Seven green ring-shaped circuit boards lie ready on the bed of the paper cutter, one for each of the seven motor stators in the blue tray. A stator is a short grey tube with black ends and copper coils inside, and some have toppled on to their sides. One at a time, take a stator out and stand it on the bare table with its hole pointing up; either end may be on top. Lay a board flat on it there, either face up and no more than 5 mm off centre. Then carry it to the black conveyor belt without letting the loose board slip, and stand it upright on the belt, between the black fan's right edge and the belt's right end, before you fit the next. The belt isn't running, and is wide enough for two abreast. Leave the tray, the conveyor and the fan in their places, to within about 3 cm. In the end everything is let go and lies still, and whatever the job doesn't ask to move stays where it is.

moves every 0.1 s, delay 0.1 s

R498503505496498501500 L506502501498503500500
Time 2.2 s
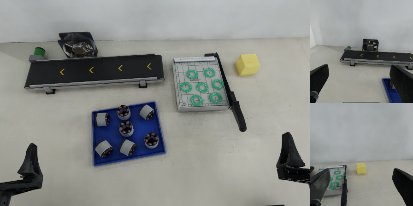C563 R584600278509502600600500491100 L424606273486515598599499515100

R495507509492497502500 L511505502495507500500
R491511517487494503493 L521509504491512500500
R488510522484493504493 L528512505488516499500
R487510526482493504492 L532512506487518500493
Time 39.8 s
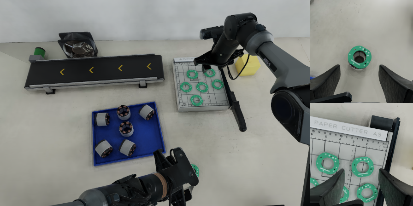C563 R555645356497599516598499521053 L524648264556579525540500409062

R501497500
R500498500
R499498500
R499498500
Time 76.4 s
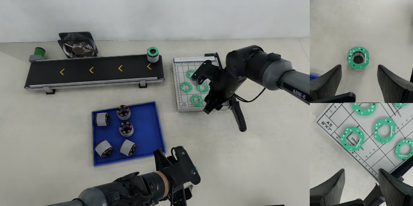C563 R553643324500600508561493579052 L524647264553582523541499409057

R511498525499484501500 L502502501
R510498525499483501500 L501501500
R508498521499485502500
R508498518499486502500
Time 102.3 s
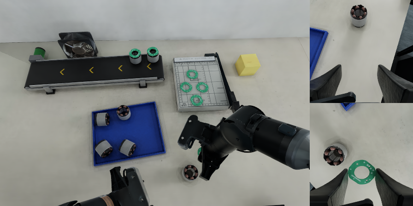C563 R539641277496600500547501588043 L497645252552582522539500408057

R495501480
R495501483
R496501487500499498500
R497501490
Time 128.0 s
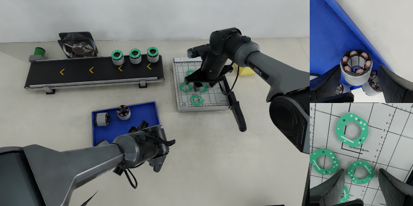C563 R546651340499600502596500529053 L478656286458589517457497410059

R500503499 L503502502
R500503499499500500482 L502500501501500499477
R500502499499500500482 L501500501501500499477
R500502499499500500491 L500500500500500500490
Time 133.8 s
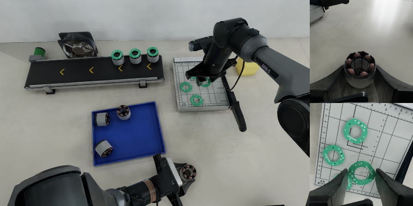C563 R546642340498600505595500530043 L529658268580548536541501409043

L505503498
R498501492500501500500 L505503498
R496501484499502500500 L505503498
R493501471499504500500 L504503498499501499515
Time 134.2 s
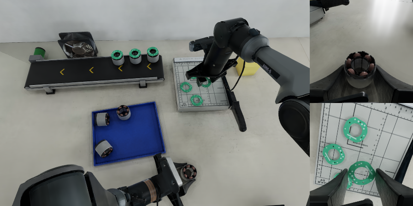C563 R546642339499600504596500529043 L529658268580547536541501409043

R490502464500504500500 L504503498499501499515
R487503460500504500500 L503503497499501499509
R486503459501504501500 L498499496499500501500
R487503459501504501500 L495495495498500503500
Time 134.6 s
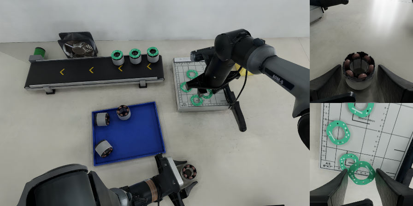C563 R545641325499600503597500523043 L530659268581547536540500409057

R487503459501503500500 L491493494498500505500
R490502470 L490494495498500506500
R490503470500502500490 L484494493497500509500
R489503466500502500504 L479492491496500511500
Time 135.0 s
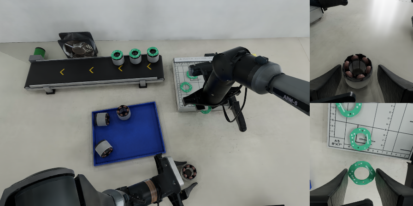C563 R542641314500600503598500520043 L529656267579550535540500408057

R489503459 L474491489495500513500
R490503468 L478494491496500511500
R491503468 L474496489495500512500
R490503465 L468497487495500513500
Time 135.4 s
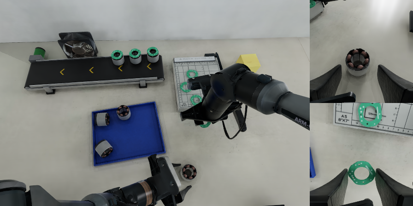C563 R540641301500600503598499518043 L523652264573561532540500408057

R490503459 L462497485494500515500
R491503468 L469500487495500512500
R491503468500498500500 L469501488495500512500
R490503465 L468499487495499512500
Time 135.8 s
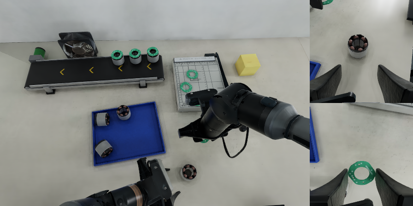C563 R538640289500600503598499518043 L514650260565571528540499408057

R490504459499497500500 L464498486494499514500
R492504468 L470500488496500512500
R493504470500496500500 L476502490497500509500
R493503472500496501500 L481502492498501507500
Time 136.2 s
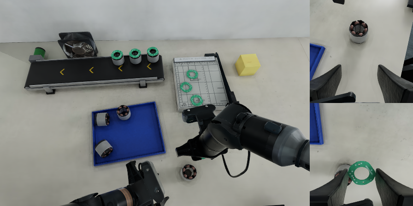C563 R536640278501600502598499521043 L506648257557578525541499409057

R493503472500496501500 L484502493498501506500
R494503476500496500500 L486502494498501505500
R495504480500497500500 L488502494498501504500
R496504484 L489502495498500504500
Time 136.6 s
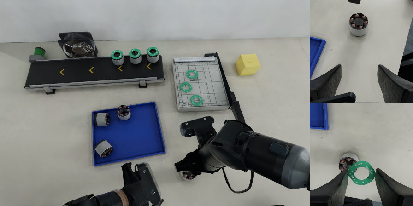C563 R534640270500600503597499525043 L503648255554581523540499408057

R497504487500498500500 L491502496499500503500
R497503488500497500500 L492502497
R498503489500497500500 L493502498
R498503489 L493502498
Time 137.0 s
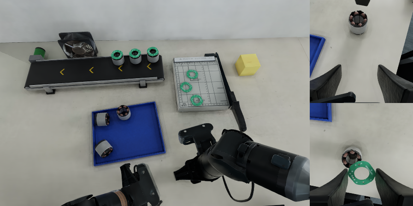C563 R533640266500600503596499527043 L503648255553581523540499409057

R498504489500497500500 L493502498
R498504491 L495502498
R499504494 L497501499
R500503497
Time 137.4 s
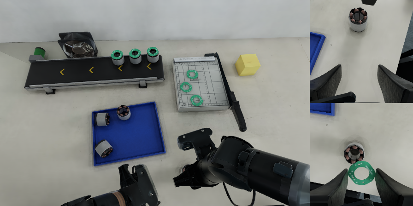C563 R533640264500600503596499528043 L501648254552582522540499408057

R500503498
R500503498
R500503498
R500502499
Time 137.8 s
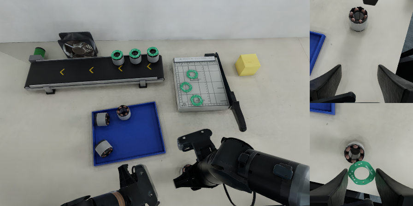C563 R533641264500600503596500529043 L501648254552582522540499408057

hold
hold
hold
R496505503
R492509507
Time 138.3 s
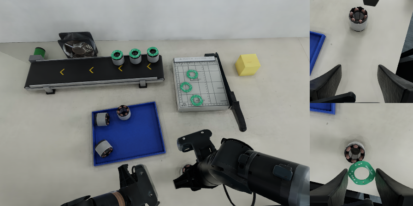C563 R533641264499600503596500529043 L501648254552582522540499408057

R488514511
R485514514
R487511512
R490508509
